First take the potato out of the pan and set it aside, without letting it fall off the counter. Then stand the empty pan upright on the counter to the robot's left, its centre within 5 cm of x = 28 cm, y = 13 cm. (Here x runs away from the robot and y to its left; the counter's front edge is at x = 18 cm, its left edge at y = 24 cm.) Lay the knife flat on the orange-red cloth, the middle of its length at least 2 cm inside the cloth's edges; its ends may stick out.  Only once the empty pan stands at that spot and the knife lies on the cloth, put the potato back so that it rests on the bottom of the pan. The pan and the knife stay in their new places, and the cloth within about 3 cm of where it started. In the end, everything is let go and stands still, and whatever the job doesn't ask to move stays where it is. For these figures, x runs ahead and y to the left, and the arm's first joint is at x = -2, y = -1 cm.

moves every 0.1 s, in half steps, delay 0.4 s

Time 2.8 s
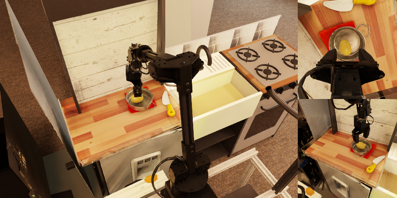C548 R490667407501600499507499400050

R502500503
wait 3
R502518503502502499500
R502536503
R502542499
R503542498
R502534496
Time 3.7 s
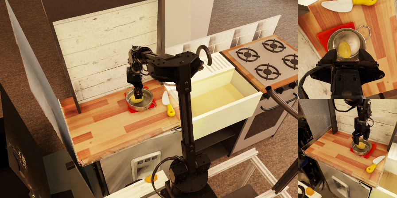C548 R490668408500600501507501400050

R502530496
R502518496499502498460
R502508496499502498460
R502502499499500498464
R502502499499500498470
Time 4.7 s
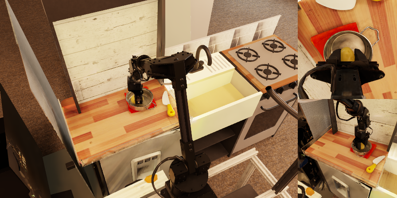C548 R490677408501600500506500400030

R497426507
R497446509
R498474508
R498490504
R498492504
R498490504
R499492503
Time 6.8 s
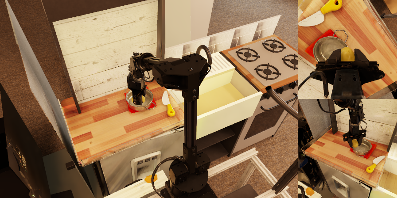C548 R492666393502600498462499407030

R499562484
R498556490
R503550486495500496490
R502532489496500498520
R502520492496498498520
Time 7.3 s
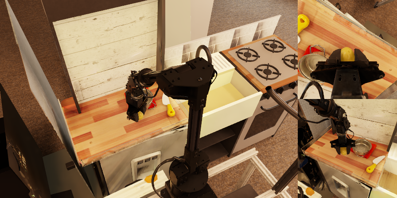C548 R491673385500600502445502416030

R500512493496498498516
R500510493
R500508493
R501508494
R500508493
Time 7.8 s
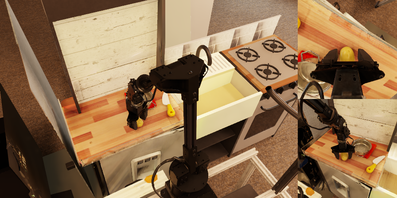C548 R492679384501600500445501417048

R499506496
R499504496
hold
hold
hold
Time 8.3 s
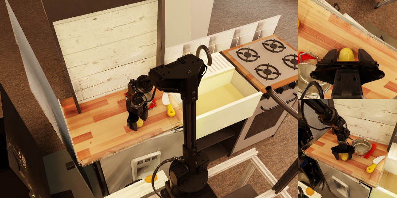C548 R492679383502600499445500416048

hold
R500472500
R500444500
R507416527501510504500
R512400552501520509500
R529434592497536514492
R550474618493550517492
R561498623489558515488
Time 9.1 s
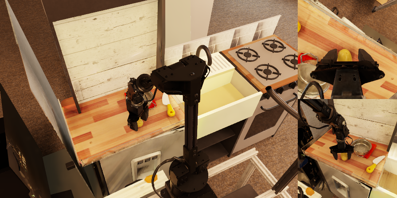C548 R492673382503600496445498417048

R565512618484558516492
R549524585488540511494
R536536555493524505500
R519524524496512501500
R507506510
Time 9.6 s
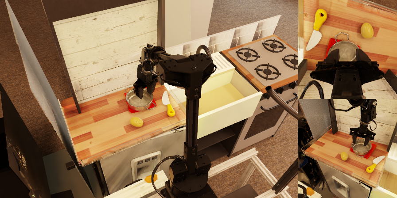C548 R499663408486599492420484443035

R503496508
R502494506
R502496506
R502498503
hold
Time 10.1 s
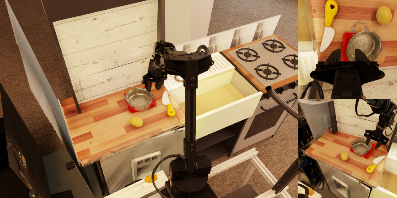C548 R504668415483598490414481452033

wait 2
R493516497
R485536493
R486544490
R489544488
R490538490
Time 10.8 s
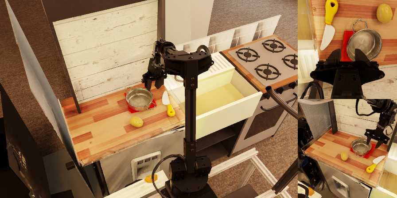C548 R504668415483598491414481453033

R492534491
R494522492497496499468
R497512492497496499468
R498506494498498501482
R498504494
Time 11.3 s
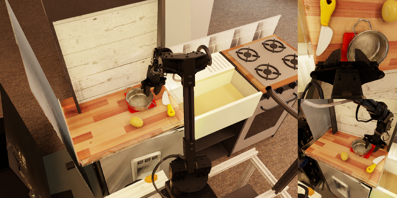C548 R502677415483598491413481454033

R498502497
R499502496
R499476496
R499448496
R500428500
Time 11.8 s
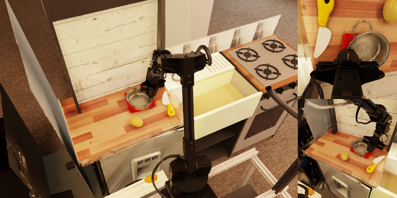C548 R502678414483598490413480454006

R499414506
R500442510507500500496
R501470509506500498496
R501488504
R501492504
R499492506
R499490506
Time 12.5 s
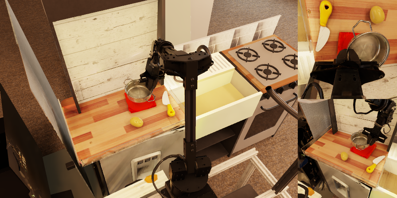C548 R501666413482598488414479453006

R499494503
R501496502
R501496502
hold
hold
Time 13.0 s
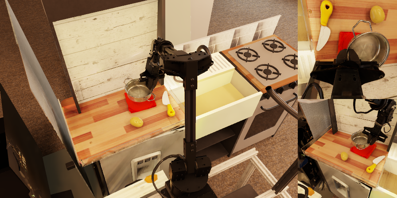C548 R501666414483598488414479453006

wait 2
R484498484
R467498470
R442496445
R423496424
R412492415
R405492412501494502496
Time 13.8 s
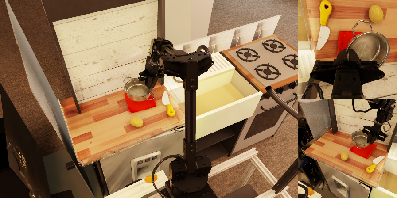C548 R499664412483598488413480454006

R408500413501494502496
R415508416499492503496
R440534437499494503496
R464558462
R485568479
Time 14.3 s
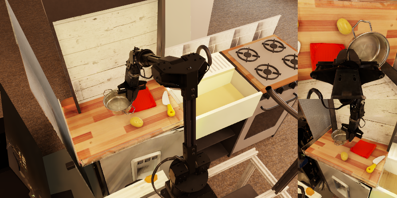C548 R481663394485598489412482455006

R498570487493500497496
R503558491493500497496
R502546492
R502532492497500499524
R502522492497500499524
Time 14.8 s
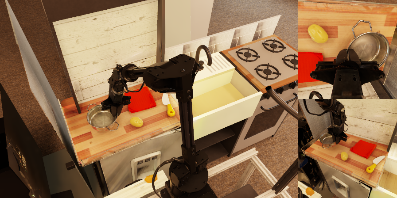C548 R473673386484598491413481454006

R502514492497498499517
R503512493
R503510493
R503510493
R503510493
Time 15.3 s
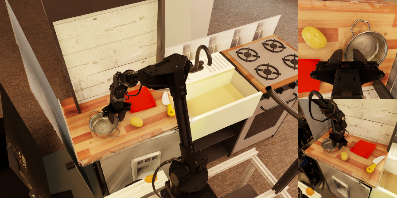C548 R473678386484598491413481454027

R501508494
R501504497
R501504497
hold
hold
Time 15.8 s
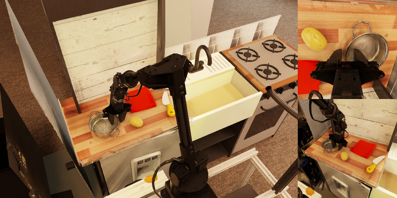C548 R473679386484598490414481453027

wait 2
R504472502
R511446505
R533422516502504499500
R555406530506510498500
R589436548510520493507
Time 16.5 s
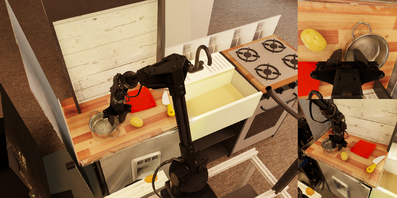C548 R473679385484598489414481453027

R616470556512526489507
R632492550510530486508
R640498547507532485505
R633500544507530485508
R631504541506532484506
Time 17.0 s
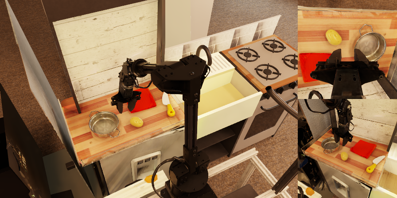C548 R487665391488599492410486459033

R600516528504522488500
R570528520503512493500
R540522511501506497500
R517508503
R508500502
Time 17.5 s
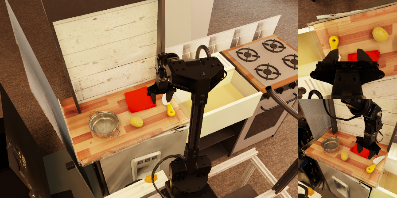C548 R516666400498600498402498479043

R507498503
R507500503
R506498501
R506500501
hold
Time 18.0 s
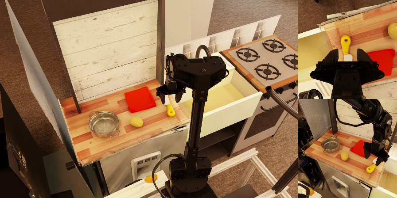C548 R520669401499600498402499482043

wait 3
R501522502501500497500
R502544503
R499552498
R498550494
R498542494
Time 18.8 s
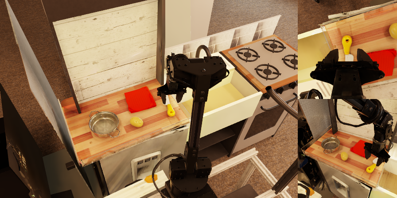C548 R521670402500600500402500481043

R498534494
R498520497500500500460
R498508497500500500460
R498502497498500501472
R499502498498500501477
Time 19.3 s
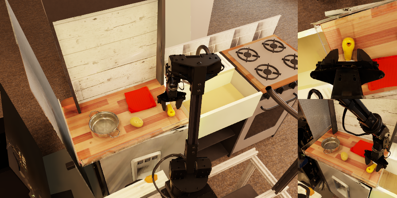C548 R521681402501600499402501481043

R499502498500500500477
R499502498499500498477
R496470498
R493440497
R490418502
R488406511508502502490
R491436511508500502490
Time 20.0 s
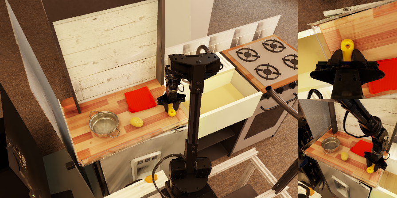C548 R521681402501600498402501480024

R495470511507500500490
R495488506
R496492505
R496492505
R496492505
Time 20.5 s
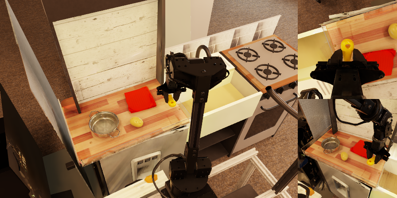C548 R520668401501600498402501481024

R498494504
R499496503
hold
hold
hold
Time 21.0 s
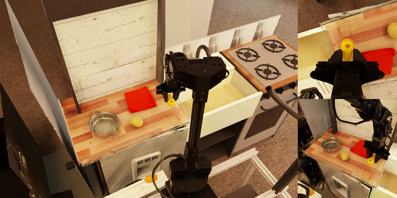C548 R520667402501600498402501481024

R476498504500488500490
R452496511500474500490
R418498518500456500490
R396500521498444501490
R410528514497452499490
R434552507497468499490
R464568498494484499490
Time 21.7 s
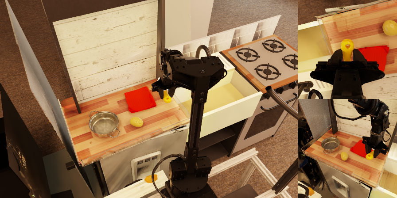C548 R512664405501600501405501468024

R487570499497494499490
R498560497
R502550492
R502534492494498499519
R502522492494498499519
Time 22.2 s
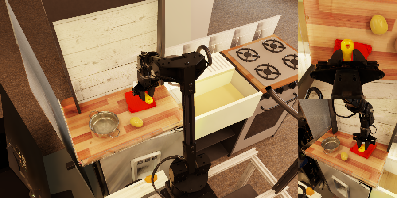C548 R498673408501600501415501447024

R503514493497498499516
R501510494
R501510494
R501510494
R502508496
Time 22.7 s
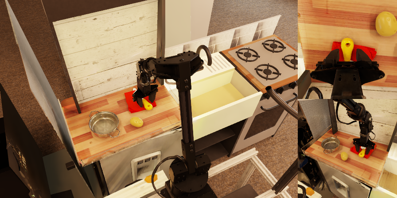C548 R498679407501600500415501447041

R499504496
hold
hold
hold
R500478500
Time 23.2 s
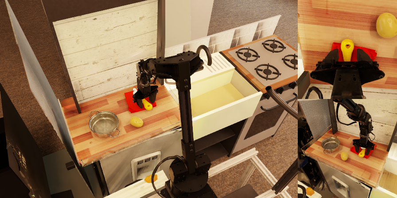C548 R498680407502600499416501446042

R500456500
R496430491501498502500
R491404484504494502500
R478428457504470502506
R469464427504448502506
R469492420501444502507
R470502428501446502505
R477512450502470503500
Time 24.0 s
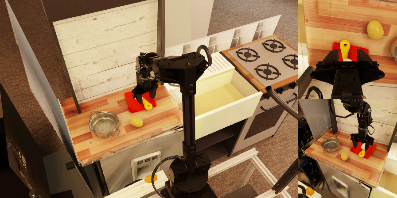C548 R497667403502600499421501439044

R481522462501490502500
R489514481
R494502492
R497496499
R498496501
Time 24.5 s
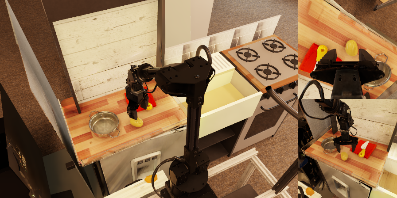C548 R491670386503600498448500415051

hold
R494514502501500502500
R492532503501498502500
R497538499
R501538494
R502532496
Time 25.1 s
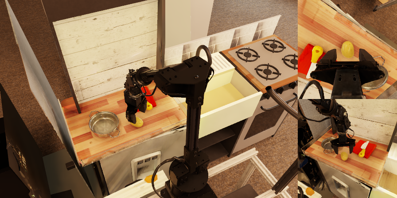C548 R490670385501600500448501414051

R501530497
R501518497497500499460
R502508496497500499460
R502502499500500500462
R500502500500500500471
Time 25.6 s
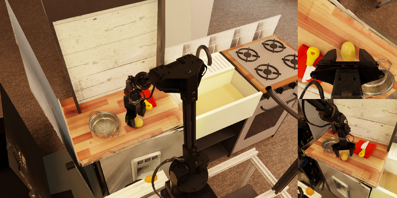C548 R490678386501600500449501414051

R500502500500498500471
R500502500500498500472
R502474499
R502446499
R499426503
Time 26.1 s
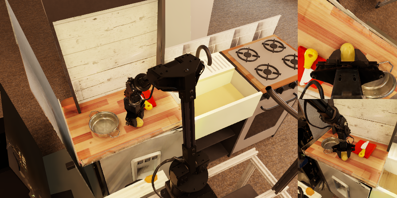C548 R490679385501600500448500414030

R496418508
R494444509
R496474508
R499492506
R498492504
R498492504
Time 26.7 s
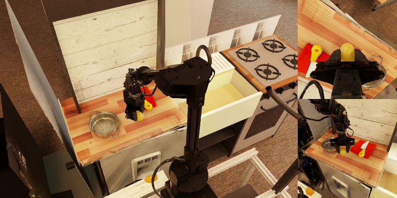C548 R490667385501600499448500414030

R499492506
R498494504
R498496501
hold
hold
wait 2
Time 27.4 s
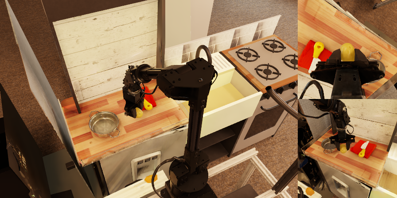C548 R490666385501600499448500414030

R473498497
R448498492
R412498485
R388500478
R392520478496494498490
R411542477496494498490
R451564483
R480574489
